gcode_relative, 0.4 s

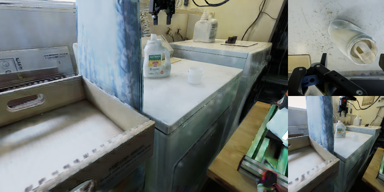R 554 83 247, -1 0 -100, 1 100 0, 88. Camera 60 645 258, 67 -59 -46, -67 -74 -2

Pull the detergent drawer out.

G91 G1 X-19.5 Y-45.3 Z2.1 A0.0 B0.0 C0.0 S87.4
